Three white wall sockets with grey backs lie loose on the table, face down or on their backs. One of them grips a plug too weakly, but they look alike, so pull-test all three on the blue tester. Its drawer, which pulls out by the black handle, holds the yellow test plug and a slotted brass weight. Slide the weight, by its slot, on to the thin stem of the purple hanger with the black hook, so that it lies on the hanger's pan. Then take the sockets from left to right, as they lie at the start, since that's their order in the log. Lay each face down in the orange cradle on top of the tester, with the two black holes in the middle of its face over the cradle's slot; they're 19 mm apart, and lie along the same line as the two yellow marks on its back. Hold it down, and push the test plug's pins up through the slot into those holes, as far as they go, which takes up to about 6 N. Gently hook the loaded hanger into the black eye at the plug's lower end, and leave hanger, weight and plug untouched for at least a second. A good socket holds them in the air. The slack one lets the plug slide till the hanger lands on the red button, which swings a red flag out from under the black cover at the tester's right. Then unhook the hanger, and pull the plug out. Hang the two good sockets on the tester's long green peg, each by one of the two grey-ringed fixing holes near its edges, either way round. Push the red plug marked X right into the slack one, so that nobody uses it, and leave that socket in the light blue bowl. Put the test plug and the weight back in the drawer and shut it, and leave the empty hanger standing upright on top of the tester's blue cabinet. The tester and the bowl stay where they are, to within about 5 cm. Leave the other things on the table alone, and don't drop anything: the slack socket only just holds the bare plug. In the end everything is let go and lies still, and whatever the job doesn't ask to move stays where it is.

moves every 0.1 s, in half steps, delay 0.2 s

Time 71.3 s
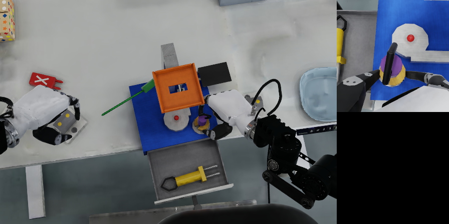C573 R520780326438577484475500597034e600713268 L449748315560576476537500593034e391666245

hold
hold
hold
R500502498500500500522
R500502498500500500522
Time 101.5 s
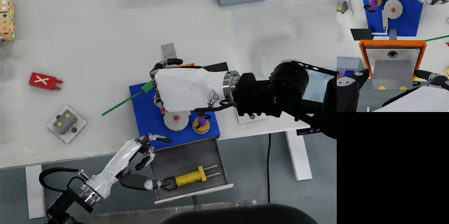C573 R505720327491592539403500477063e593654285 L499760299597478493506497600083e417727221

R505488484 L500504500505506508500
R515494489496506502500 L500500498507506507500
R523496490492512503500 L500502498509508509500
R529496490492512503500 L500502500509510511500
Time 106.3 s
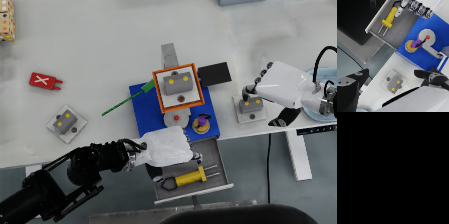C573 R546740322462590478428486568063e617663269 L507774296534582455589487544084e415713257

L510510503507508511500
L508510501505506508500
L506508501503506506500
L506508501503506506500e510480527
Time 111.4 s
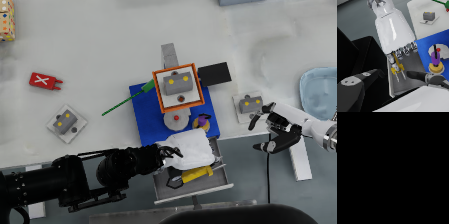C573 R544745309411538474489538592040e623668262 L516773297522589460590498544069e423701273

R501506488489512507500 L516478501494484495490
R501506488487514507500 L516476499493482493490
R501506486485512507500 L518474500495482494490
R501506488488510505500 L514478499494486495490
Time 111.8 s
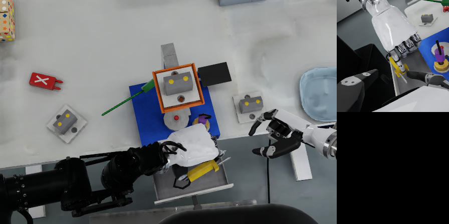C573 R544747307408532478494545589040e623669261 L518769297529586459584497554069e423703272

R501506488489512507500 L516478499494486495490
R501508488487512507500 L516478503494482495490
R501508488485512507500 L518474500493482493490
R499508488487512507500 L516478499495486494490
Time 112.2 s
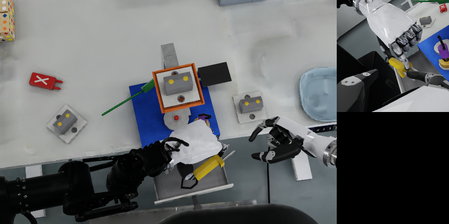C573 R544748304405525484500554584040e624670260 L521764298538583460576497565069e424705271

R499510484483516509500 L510488499498492498490e507518491
R498512480479520512500 L504498496e505516490
R498514476477522514500 L502500496
R496516476475524514500
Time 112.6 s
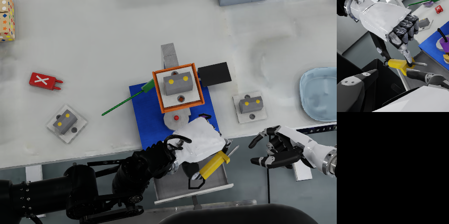C573 R544750301402517492505565576040e625672260 L523761298543581461571497571069e425708270

R494518477475524514500
R492518477475522514500
R492518477475522514500
R490516479475524514500
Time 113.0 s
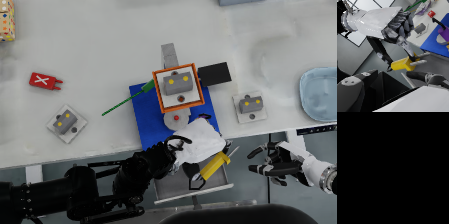C573 R543753297400507506510577563040e625675259 L523761298543581461571497571069e426708269

R486516481475524514500
R483516482475522514500 Le501512490
R481516484475522514500 Le501512490
R481516488477522514500
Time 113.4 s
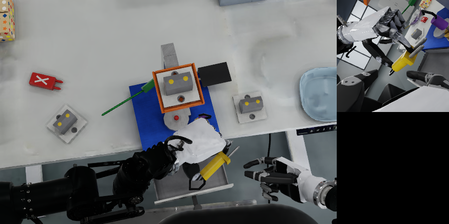C573 R541757293403499525511589544040e625679259 L523761298542582461571497571069e426709269

R485510491485512509500
R485508493489510507500
R484508497487514509500
R482510494485514511500
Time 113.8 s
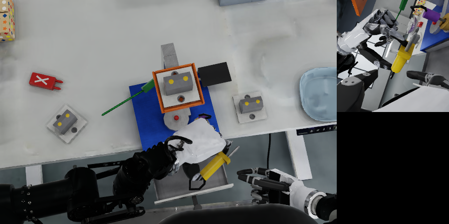C573 R538759292407496536509594532040e624683259 L523761298543581461571497571069e426710268

R488506497489508507500
R488504499492508505500
R488504501492510505500 Le501512490
R486506497492508505500 Le501512490
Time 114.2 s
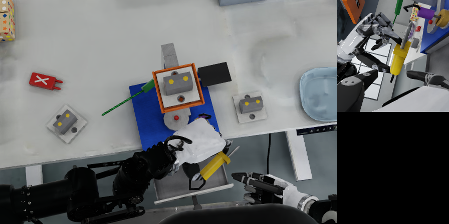C573 R535761292411495545505597522040e623687260 L523761298543581461571497571069e426710268

R488504497492508505500
R490504499494508505500
R490502499494506503500
R490502501494504503500
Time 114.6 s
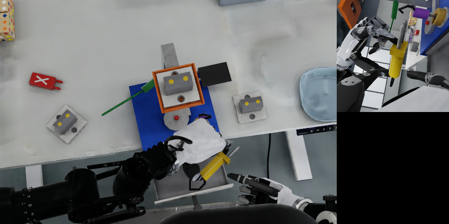C573 R533761292414494550503598517040e622689260 L523761298543581461571497571069e426711267

R490502501496504504500
R490502501496506504500e499516494
R490502501496506504500
R492506497492506503500 Le501510490
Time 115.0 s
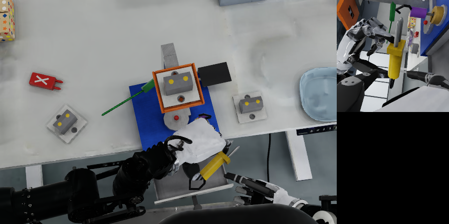C573 R531762293417493555501599513040e621692260 L523761298543581461571497571069e426711267

R492504499494506503500 Le501512490
R490502501496506504500
R490504501494506503500
R492502501496504502500
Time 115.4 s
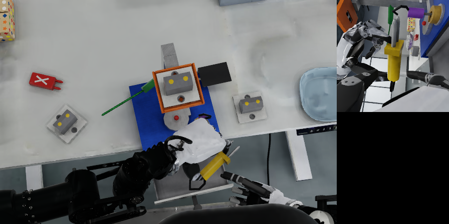C573 R530763292419494559499600508040e621694260 L523761298543581461571497571069e426712266

R496502502
hold
hold
hold
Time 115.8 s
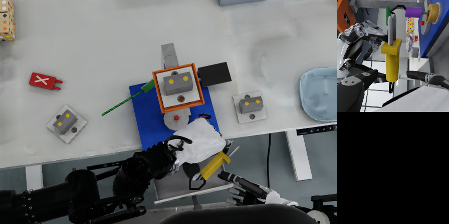C573 R529763292420495560498600506040e620696260 L523761298543581461571497571069e426713266

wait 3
R490498503
R477496506
R475496506502498502500
R473494508
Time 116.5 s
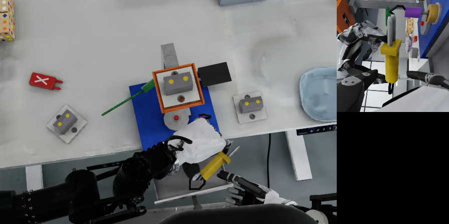C573 R527763293421495561499600506040e619697261 L523761298543581461571497571068e426713266

R471494510504500500500
R473494508
R484496503
R496498502
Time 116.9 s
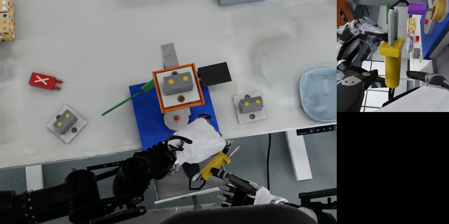C573 R522763294420494560498600508040e617699262 L523761298543581461571497571068e426713266

R500498502502500500468
R500498502500500500468
R500498502500500500490
R500498502500500500490
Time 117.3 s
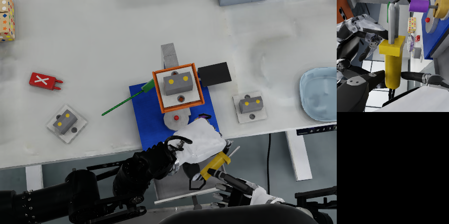C573 R522762294420493560498600508021e616700263 L523761298543581461571497571068e426713266

R500498502500500500490
L500500500498500500523
L500500500498500500523
L500500500500500500514
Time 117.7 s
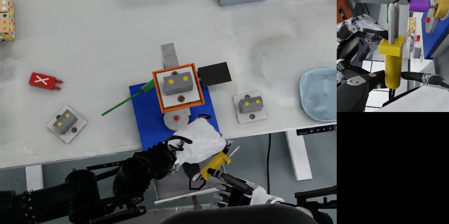C573 R522762294420494560498600508021e616700263 L523761298543581461571497571070e426713266

hold
hold
hold
hold
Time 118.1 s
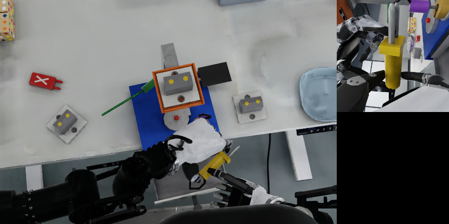C573 R522762295421494560498600508021e616700263 L523761298543581460571497571082e426713266

L500488500
L500476500
L500474502
L498474502e502506496
L498472502e503508494
L500474500
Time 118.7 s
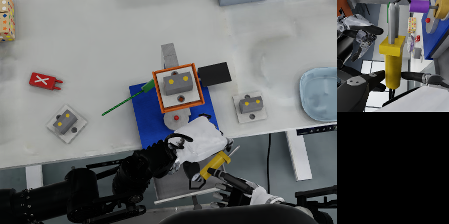C573 R522762295421494560498600508021e616700263 L523756298542582461571497570082e426712266

L490488499
L478500500500496498500
L470508501498494498500
L468508501498494500500
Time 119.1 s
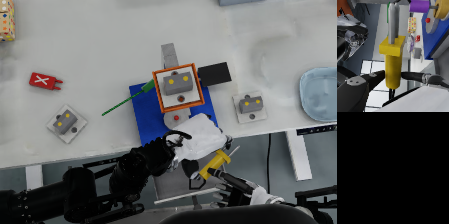C573 R522762295421494560498600508021e616700263 L521753298544581461570497571082e425713265

L470506503500494500500e478512472
L470506501500494498500e481514470
L470508497498494498500
L472508502
